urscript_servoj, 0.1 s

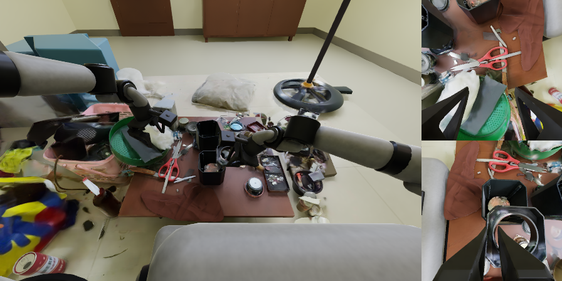R joints -34 57 -53 -136 12 43 -42, 398 -7 134, 6 57 -82, 100 1 8, 17. L joints -86 57 -92 -85 13 -8 -64, 467 253 181, -6 -16 -99, -94 35 0, 75. Torso joints 21. Base. Camera 66 62 578, 70 0 -72, 0 -100 1
servoj([-0.5862, 0.9904, -0.9311, -2.3738, 0.2061, 0.7517, -0.7313]) # right
rq_move(207) # right
servoj([-1.4954, 0.9962, -1.6082, -1.4860, 0.2304, -0.1348, -1.1150]) # left
rq_move(41) # left
set_torso([0.021])
set_base([0.000, 0.000, 0.0000])

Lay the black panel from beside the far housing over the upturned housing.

servoj([-0.6214, 0.9788, -0.9647, -2.3659, 0.2270, 0.7522, -0.7029]) # right
rq_move(250) # right
rq_move(39) # left
set_base([0.000, 0.000, 0.0001])
